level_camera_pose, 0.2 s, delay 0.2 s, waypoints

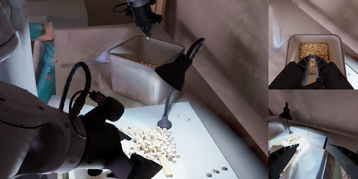R 12 370 416, 66 57 49, 59 1 -81, 82. L 50 461 1149, 23 92 32, 81 0 -58, 8. Camera 655, 0 51 86, 100 0 0
R503592354566557549559501419082 L513615537523592532581500442008

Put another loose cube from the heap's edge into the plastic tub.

L514624538522592532582500442000
